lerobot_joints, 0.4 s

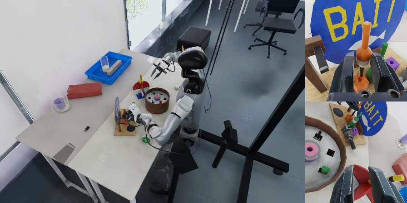R joints -74 -101 82 -11 49 -29 42, 271 -129 191, 34 79 -51, 84 -1 54, 18. L joints -31 72 -61 -23 -69 -14 41, 342 161 96, 96 -10 -27, -10 -99 -1, 17. Camera -102 813 966, 26 -66 -70, -93 -38 1
{"right_j1.pos": -74.4, "right_j2.pos": -100.9, "right_j3.pos": 82.3, "right_j4.pos": -10.5, "right_j5.pos": 49.2, "right_j6.pos": -29.0, "right_j7.pos": 41.9, "right_grip.pos": 21, "left_j1.pos": -31.3, "left_j2.pos": 72.2, "left_j3.pos": -61.2, "left_j4.pos": -22.7, "left_j5.pos": -69.2, "left_j6.pos": -14.4, "left_j7.pos": 40.9, "left_grip.pos": 21}

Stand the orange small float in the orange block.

{"right_j1.pos": -74.4, "right_j2.pos": -100.9, "right_j3.pos": 82.3, "right_j4.pos": -10.5, "right_j5.pos": 49.2, "right_j6.pos": -29.0, "right_j7.pos": 41.9, "right_grip.pos": 21, "left_j1.pos": -29.5, "left_j2.pos": 71.9, "left_j3.pos": -61.2, "left_j4.pos": -22.0, "left_j5.pos": -67.6, "left_j6.pos": -16.5, "left_j7.pos": 40.5, "left_grip.pos": 0}
